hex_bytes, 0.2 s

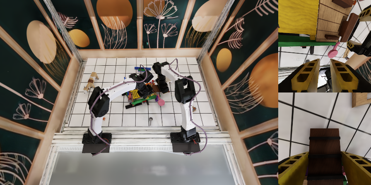R 176 891 562, 16 99 -5, 31 -10 -95, 70. L 64 826 456, 41 91 3, 80 -38 47, 20. Camera 951, -1 86 51, 100 1 0

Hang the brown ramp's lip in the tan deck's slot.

800800800803808805B06800800800800800800C7F
